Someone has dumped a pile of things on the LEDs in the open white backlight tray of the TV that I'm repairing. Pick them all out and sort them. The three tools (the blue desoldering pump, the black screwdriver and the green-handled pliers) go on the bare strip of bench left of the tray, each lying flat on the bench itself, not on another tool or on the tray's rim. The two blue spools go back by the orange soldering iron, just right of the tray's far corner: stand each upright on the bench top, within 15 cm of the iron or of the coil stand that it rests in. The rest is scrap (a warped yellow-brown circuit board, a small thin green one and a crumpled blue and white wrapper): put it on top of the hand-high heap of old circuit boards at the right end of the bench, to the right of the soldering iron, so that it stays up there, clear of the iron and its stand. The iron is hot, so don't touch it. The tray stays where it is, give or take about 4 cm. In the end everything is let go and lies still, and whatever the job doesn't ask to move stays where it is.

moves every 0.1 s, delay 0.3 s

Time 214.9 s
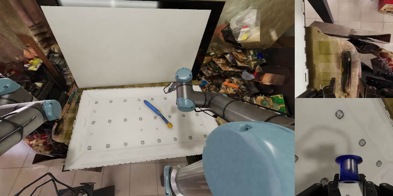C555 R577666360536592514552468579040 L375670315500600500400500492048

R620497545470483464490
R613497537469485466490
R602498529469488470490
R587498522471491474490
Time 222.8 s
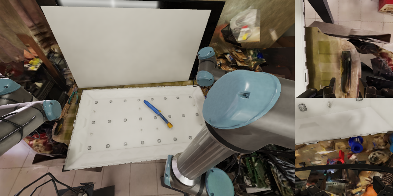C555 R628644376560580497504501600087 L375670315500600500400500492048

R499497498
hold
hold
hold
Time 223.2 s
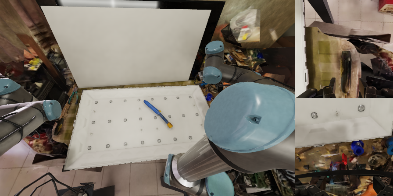C555 R624639373553585499501500600087 L375670315500600500400500492048

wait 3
L503500503500502500500
L510500511500507500500
L521499524500515500500
L536498540500525500500
L554498555500536500500
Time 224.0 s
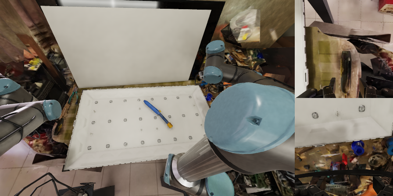C555 R624638372553585499501500600087 L375670316500600500400500492048

L573498567500546500500
L593499575500556500500
L614500579500563500500
L593500561500551500500
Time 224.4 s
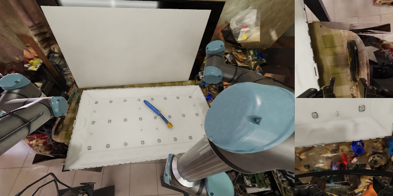C555 R625638372553585499501500600087 L383669324500600500401500511048

L608501560500555500500
L624502556500559500500
L602502543500548500500
L622504541500555500500
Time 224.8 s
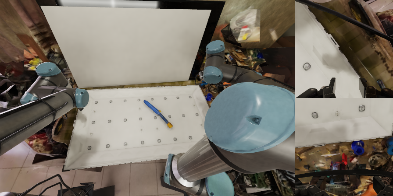C555 R625638372553585499501500600087 L406669342500600500416500554048

L639506534500560499500
L614505525500548499500
L631507519500554499500
L643508510500558500500
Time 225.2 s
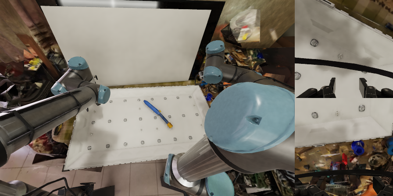C555 R625638372553585499501500600087 L432670354500600500448500585048

L616507505500547500500
L628508497500551500500
L632510488500552500500
L605508488500541500500
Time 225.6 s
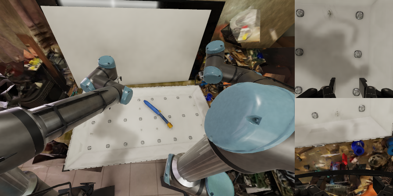C555 R624639372553585499501500600087 L463671360500600500491501600048

L609509481500543500500
L606509476500541500500
L603509472500540500500
L591509472500536500500
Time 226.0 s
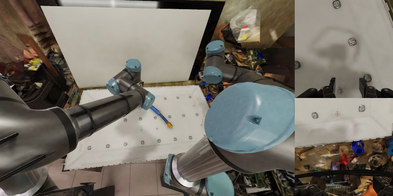C555 R624639372553585499501500600087 L493673359500600499531501595048

L570507476500528500500
L546505484500518500500
L527503490500511500500
L514502495500505500500
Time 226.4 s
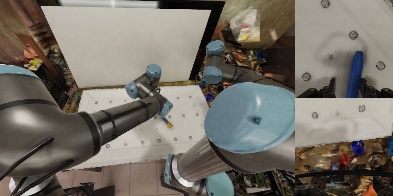C555 R624638372553585499501500600087 L517675354500600499560500580048

L507501498
L504501499
L502500499
hold
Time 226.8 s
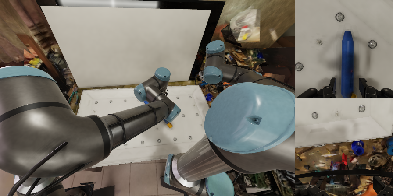C555 R624638372553585499501500600087 L525676351500600499569500572048

hold
hold
hold
hold
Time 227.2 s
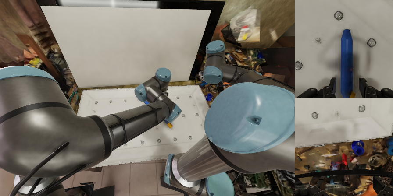C555 R624638372553585499501500600087 L526676350500600499569500572048

L501506499
L503511497
L504516495
L504520495
L503522496
L502522497
L501522498
L500517498
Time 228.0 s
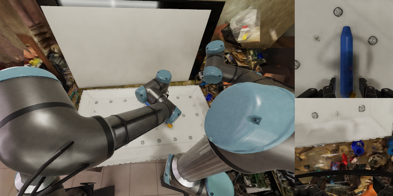C555 R624638372553585499501500600087 L527679350500600499569500572048

L500512499
L499507499500500500460
L499504499500500500460
L499502499500500500460
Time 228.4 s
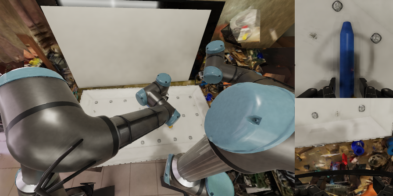C555 R624638372553585499501500600087 L528684349500600499569500572048

L499502499
L499501500500500500468
L499501500500500500472
L499501500500500500472
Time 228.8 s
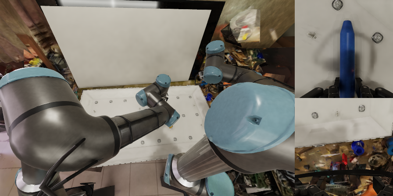C555 R624638372553585499501500600087 L528685349500600499569500572030

L499501500500500500472
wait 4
L500495500
L500489500
L499487500
L500482500
L501477501
L501475501
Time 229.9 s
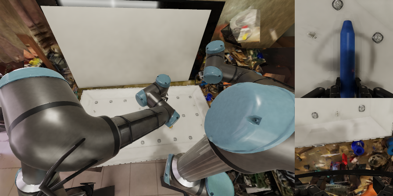C555 R624638372553585499501500600087 L527685349500600499569500572028

L501477501
L501476501
L501475501
L501476501
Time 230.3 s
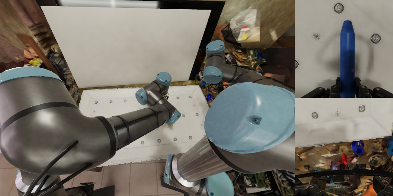C555 R624638372553585499501500600087 L527680349500600499569501572028

L501481501500492500490
L501486501500485500490
L501491501500477500490
L501494501500472500490
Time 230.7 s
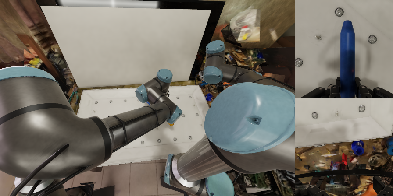C555 R624638372553585499501500600087 L527675349500600499569501572028

L500495501500477500490
L500496501500484499490
L500496500500491499490
L500496501501495499490
